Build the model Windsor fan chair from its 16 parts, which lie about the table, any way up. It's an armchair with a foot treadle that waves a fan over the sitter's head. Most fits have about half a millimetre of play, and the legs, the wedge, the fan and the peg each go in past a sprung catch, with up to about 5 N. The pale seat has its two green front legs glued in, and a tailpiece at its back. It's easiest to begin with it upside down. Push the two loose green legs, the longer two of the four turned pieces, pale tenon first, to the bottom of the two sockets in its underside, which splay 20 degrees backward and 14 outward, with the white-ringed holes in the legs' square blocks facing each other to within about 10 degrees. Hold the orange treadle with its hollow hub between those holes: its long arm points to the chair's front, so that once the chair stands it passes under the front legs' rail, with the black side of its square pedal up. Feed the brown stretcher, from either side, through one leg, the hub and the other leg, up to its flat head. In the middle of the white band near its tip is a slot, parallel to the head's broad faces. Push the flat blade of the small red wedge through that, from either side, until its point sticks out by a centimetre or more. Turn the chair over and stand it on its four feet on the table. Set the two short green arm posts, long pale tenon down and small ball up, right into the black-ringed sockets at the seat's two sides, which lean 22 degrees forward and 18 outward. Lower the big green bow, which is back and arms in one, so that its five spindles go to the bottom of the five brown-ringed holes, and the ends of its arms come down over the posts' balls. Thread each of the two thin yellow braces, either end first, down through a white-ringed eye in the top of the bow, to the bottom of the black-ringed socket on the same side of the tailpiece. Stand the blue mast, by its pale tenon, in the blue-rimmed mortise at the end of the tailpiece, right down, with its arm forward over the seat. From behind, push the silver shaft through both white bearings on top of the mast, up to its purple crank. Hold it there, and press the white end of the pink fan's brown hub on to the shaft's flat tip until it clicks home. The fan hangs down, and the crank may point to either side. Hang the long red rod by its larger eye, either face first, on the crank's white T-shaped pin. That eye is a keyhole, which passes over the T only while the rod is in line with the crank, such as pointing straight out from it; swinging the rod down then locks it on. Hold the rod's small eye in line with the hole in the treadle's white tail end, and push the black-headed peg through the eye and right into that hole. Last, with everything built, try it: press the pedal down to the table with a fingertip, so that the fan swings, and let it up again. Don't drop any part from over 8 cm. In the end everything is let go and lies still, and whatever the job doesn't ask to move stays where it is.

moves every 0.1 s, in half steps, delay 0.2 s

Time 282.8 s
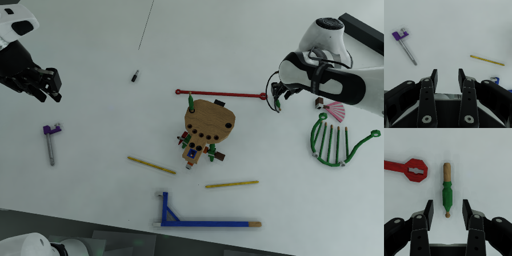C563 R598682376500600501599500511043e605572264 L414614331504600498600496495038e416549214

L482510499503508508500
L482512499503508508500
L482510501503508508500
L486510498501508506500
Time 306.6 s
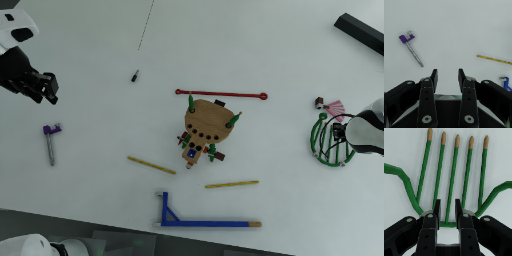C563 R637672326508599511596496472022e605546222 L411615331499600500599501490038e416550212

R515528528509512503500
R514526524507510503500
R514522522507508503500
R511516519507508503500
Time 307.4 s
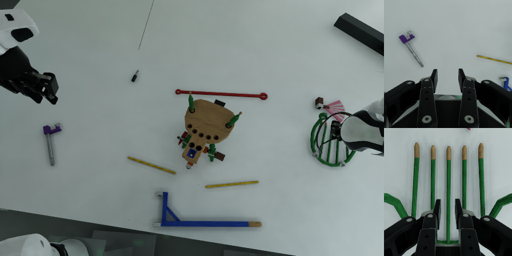C563 R641679331507599515592500460022e606548230 L411615331499600500599501490038e416550212

R506510515504504501500
R506506513504504501500
R506504513506504501500
R506502513506504501500
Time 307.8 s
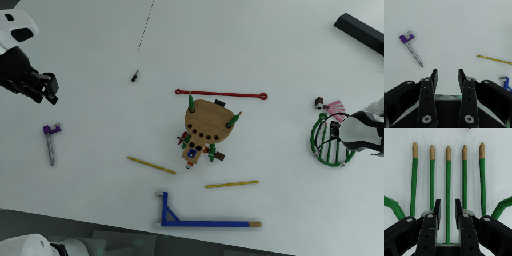C563 R641681331507599514592499460022e607549231 L411615331499600500599501490038e416550212

R506502511504504501500
R505504507
R503504506
R501502506
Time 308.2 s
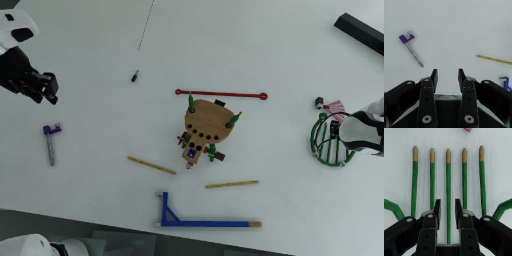C563 R641681332507598516591500459022e607549231 L411615331499600500599501490038e416550212

hold
hold
hold
hold
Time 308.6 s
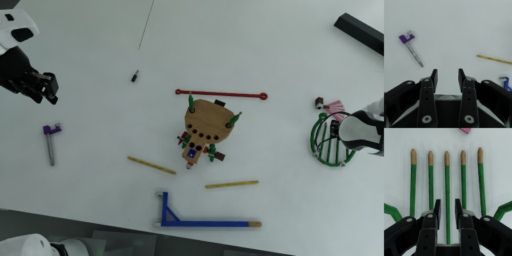C563 R642681333507598516591501458022e607549232 L411615331499600500599501490038e416550212

hold
hold
hold
hold
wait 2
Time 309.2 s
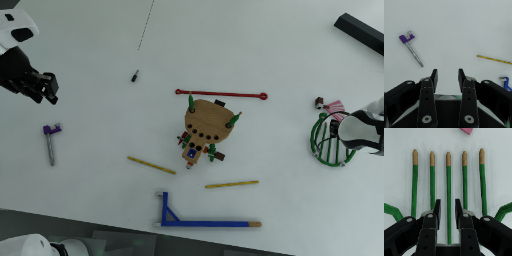C563 R642681333507598516591501458022e607549232 L411615331499600500599501490038e416550212

R502504498
R502510500
R503520504
R505528505
R505528507
R506528509
R506524511
R504522512
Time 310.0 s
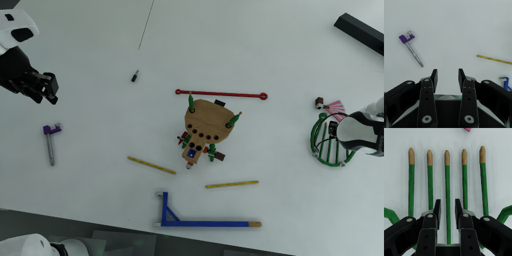C563 R642684333507599516591501458022e607550234 L411615331499600500599501490038e416550212

R504518510
R503518508
R503518508
R505514507
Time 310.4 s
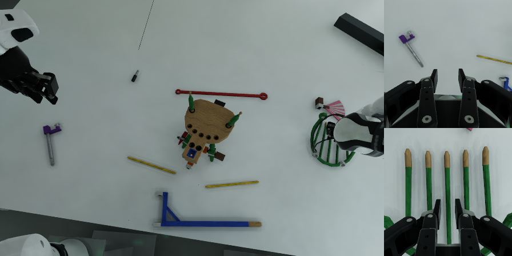C563 R642687333507599516591501457022e608551237 L411615331499600500599501490038e416550212

R505512507
R505508507
R503504506
R503502506
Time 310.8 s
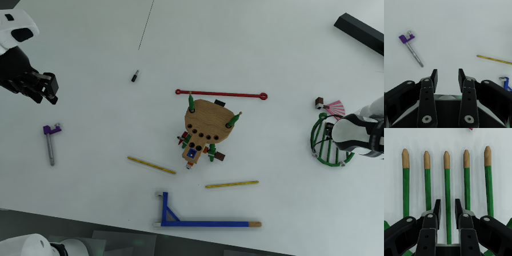C563 R642689334507599516590501457022e608552238 L411615331499600500599501490038e416550212

R503502506
R503502504
R500504502
R500502502
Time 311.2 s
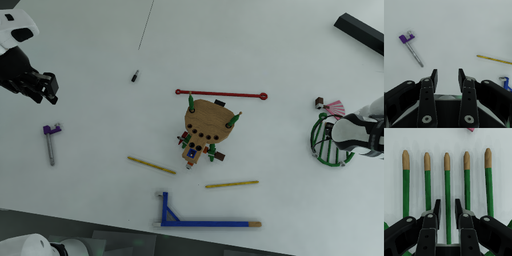C563 R643689334507598516591501458022e608552238 L411615331499600500599501490038e416550212

hold
hold
hold
R500500498500498500477
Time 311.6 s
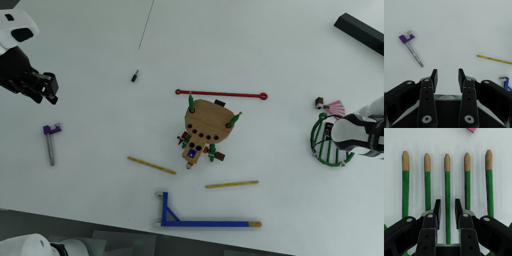C563 R643690334507598516591501459022e608552239 L411615331499600500599501490038e416550212

R500500498500498500477
R500500498500500500478
R500500498500500500493
R500500498500500500493
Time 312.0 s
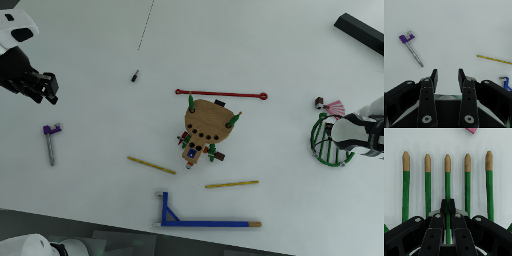C563 R643689335507598516591501459007e608552239 L411615331499600500599501490038e416550212

R500500498500500500493
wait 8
R500492498
R500482498
R491462491498500502493
R483440484496500503493
R454418463487500508493
R426400441480502511493
R409400435476502512493
R405406436476504512493
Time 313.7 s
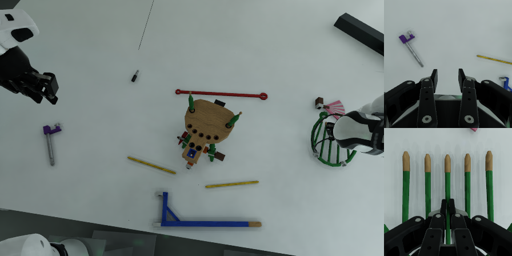C563 R640686333505599513592501460006e608551236 L411615331499600500599501490038e416550212

R407420440478504512493
R429442450481504509493
R432448454481506509493
R430448454479506509493
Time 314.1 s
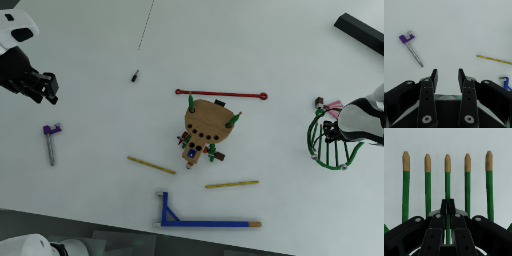C563 R627674325498600502592502461006e604547226 L411615331499600500599501490038e416550212

R422442454477506510493
R434446464481506507493
R432442464481506507493
R427440463479506507493
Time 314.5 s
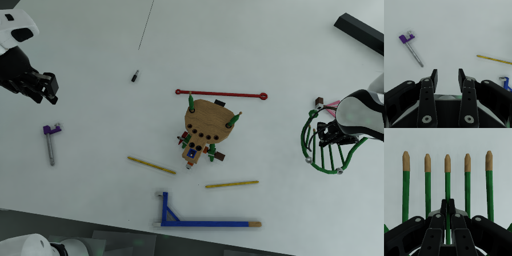C563 R617670320493599492592503460006e603546222 L411615331499600500599501490038e416550212

R421438460475506510493
R434444466479506507493
R433444470479506505493
R428444469477506506493
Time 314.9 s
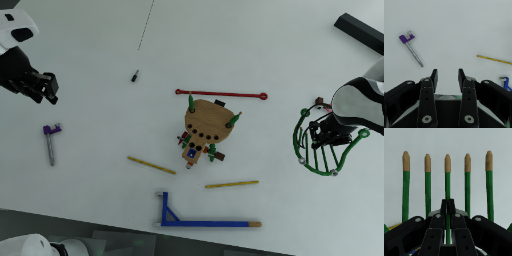C563 R608665316489598484591504460006e601545221 L411615331499600500599501490038e416550212

R420440466475506508493
R435448474479506505493
R434450478479506505493
R430452481475506506493
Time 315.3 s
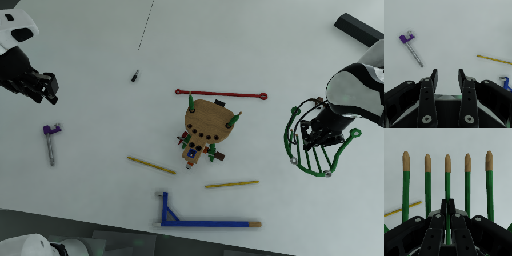C563 R595659312483595473591505459006e600545221 L411615331499600500599501490038e416550212

R420450480471506507493
R435460488474506504493
R432464495474506504493
R429466497472506504493
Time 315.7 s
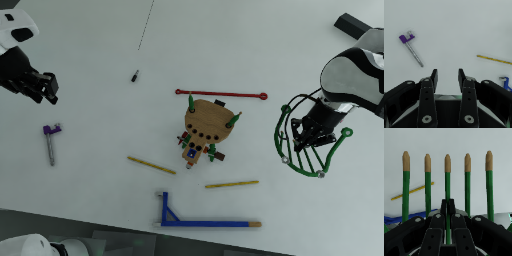C563 R584652309478591464591506459006e599545222 L411615331499600500599501490038e416550212

R420462496468506505493
R435466498472504502493
R434466502472504502493
R430464505470504505493
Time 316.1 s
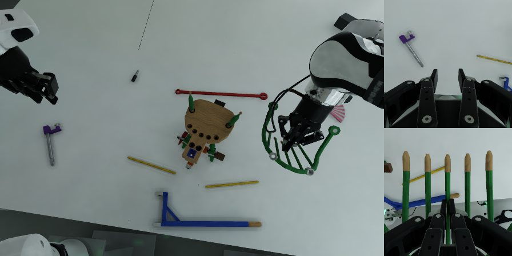C563 R572648307473585455590506457006e598547227 L411615331499600500599501490038e416550212

R420460505468504505493
R436468506472504502493
R433470511472502500493
R429468513470504503493
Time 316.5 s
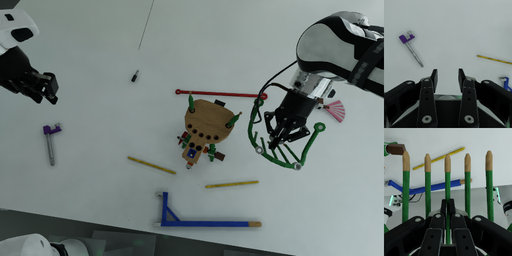C563 R561643307468578446590507457006e597549233 L411615331499600500599501490038e416550212

R419464515468504503493
R437470514474502500493
R436474518472500500493
R430472519470500501493
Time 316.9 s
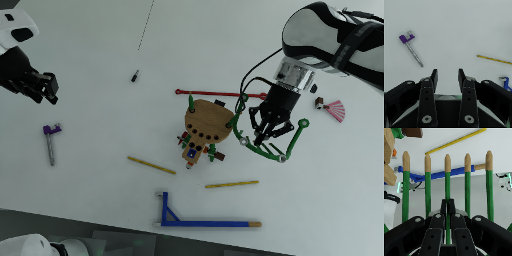C563 R549639308464569438589507455006e595553241 L411615331499600500599501490038e416550212

R421468523468502501493
R437476522473500498493
R435478526473500498493
R433478527471500498493
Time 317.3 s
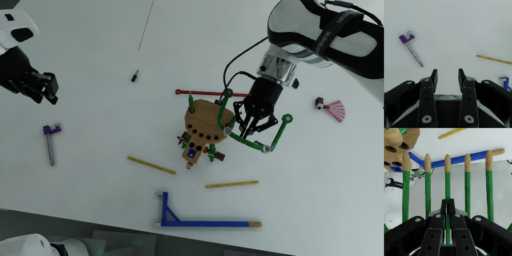C563 R537636311460560431589507455006e593559250 L411615331499600500599501490038e416550212

R424474530468500501493
R439480526473498498493
R440486532473498498493
R444490531475498496493
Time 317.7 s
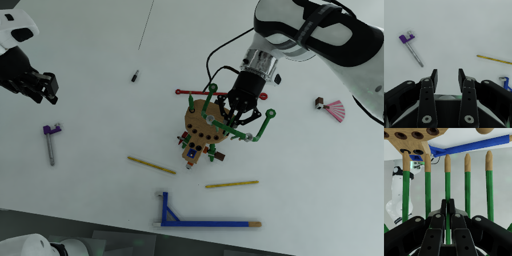C563 R526632314457550425588506453006e591567259 L411615331499600500599501490038e416550212

R446490531477498496493
R454494528479496495493
R469498519483496495493
R478506516487496492493
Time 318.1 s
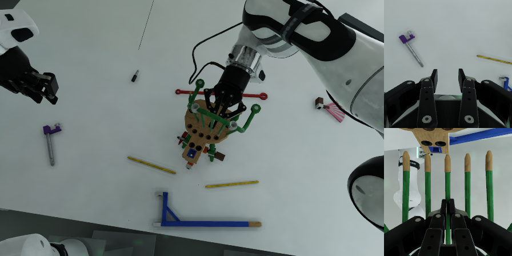C563 R517631318455541421588505453006e588577267 L411615331499600500599501489038e416550212

R485512510489496492493
R487512508490496489493
R488512504490496489493
R490510502490496489493
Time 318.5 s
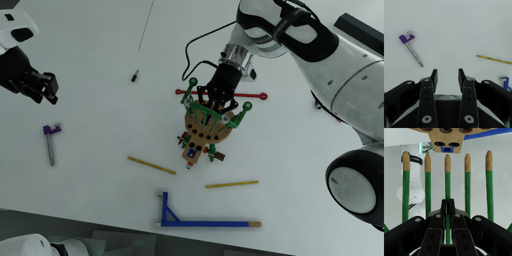C563 R513632321454536419588505453006e587586272 L411615331499600500599501489038e416550212

R494514499490496489493
R497516496492498489493
R499516494492498489493
R501510492494498489493
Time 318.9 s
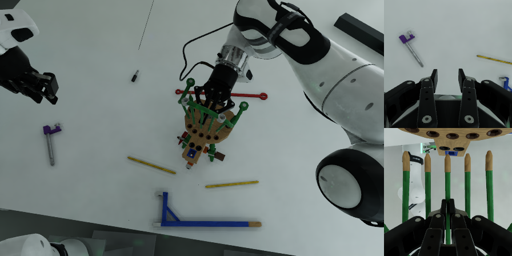C563 R511634322455535418588505453006e586590274 L411615331499600500599501489038e416550212

R501506494494498489493
R501502494494498489493
R501502494494498489493
R501502494494498489493
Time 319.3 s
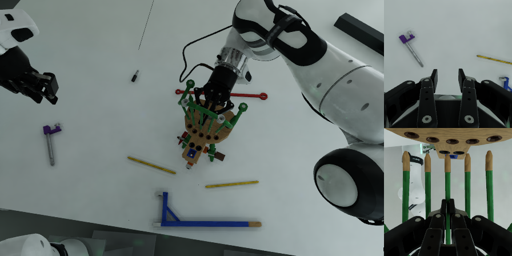C563 R511635322455534418588505453006e585591275 L411615331499600500599501489038e416550212

R501502494494498489493
R501502494496496490493
R501502496497498492493
R502504498
R504504499
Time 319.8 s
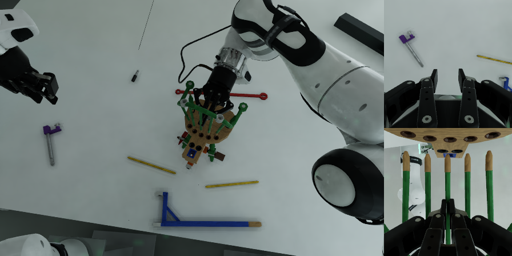C563 R511635322456533417589501454006e585592275 L411615331499600500599501489038e416550212

R506504499
R506502501
hold
hold
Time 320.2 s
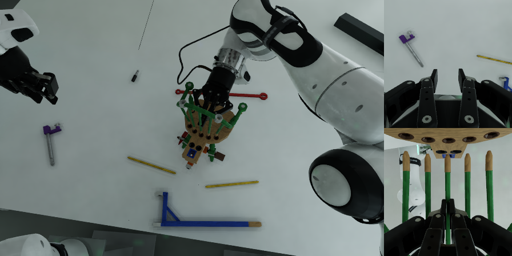C563 R510636322457533416589499454006e584593275 L411615331499600500599501489038e416550212

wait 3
R500502498
R502504498
R502510498
R502516498
R502518498
R502522498
R502522498502498502493
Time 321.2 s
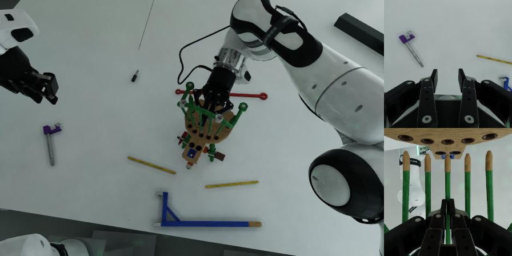C563 R511636322457534416589499454006e584593275 L411615331499600500599501489038e416550212

R502522498
R500520498
R502518500
R502518500
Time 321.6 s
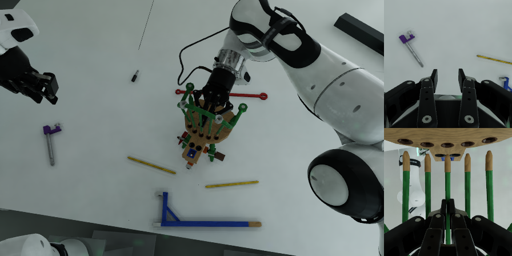C563 R511637322457534416589499454006e584593275 L411615331499600500599501489038e416550212

R502516500
R502516500
R500514500
R500510500
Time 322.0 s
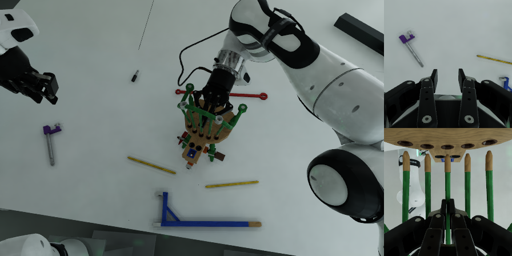C563 R511638322457534416589499454006e584594276 L411615331499600500599501489038e416550212

R498506500
hold
hold
hold
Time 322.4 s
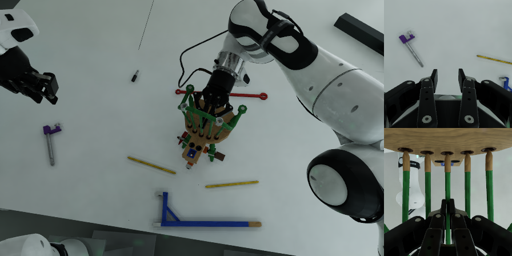C563 R511639322457534416589500455006e584594276 L411615331499600500599501489038e416550212

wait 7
R500498500
R502500500
R502504500
R502508500
R502510500
R502512500
R502514500
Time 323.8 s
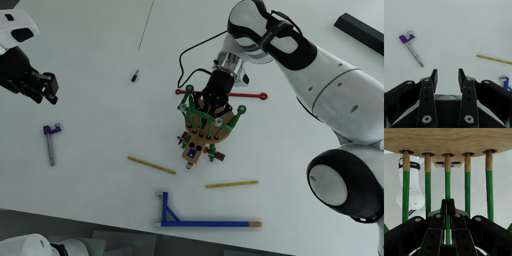C563 R511640322457535416589500455006e584594276 L411615331499600500599501489038e416550212

R502516500
R502516500
R502516500
R502518500
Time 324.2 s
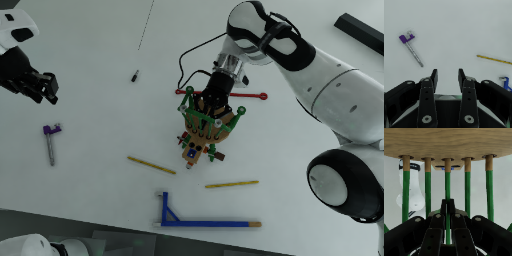C563 R511641322458535416589499454006e584594276 L411615331499600500599501489038e416550212

R502518500
R502518500
R500518500
R502520500
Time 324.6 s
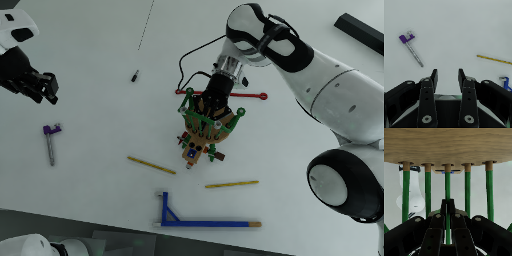C563 R511643322458535417589499454006e584594276 L411615331499600500599501489038e416550212

R502520502
R502522502
R500524502
R500526502
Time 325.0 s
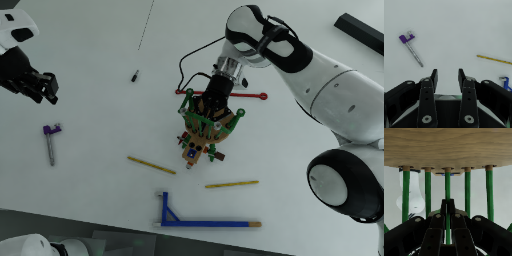C563 R511644322457535417589500454006e584594276 L411615331499600500599501489038e416550212

R500528502
R500528502
R500528502
R500528502
R500528502
R500528502
R500528502
R500528502
R500528502
R500514500
R500500498500500500493
hold
hold
R500500498500500500514
R500500498500500500513
R500500498500500500513
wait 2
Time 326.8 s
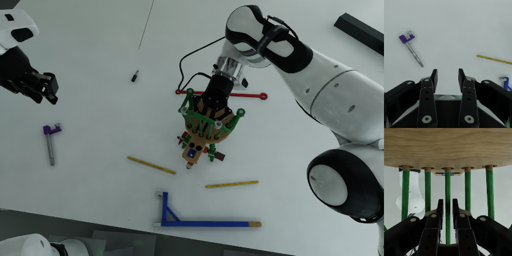C563 R511644321457535417589500454017e584594276 L411615331499600500599501489038e416550212

hold
hold
hold
hold
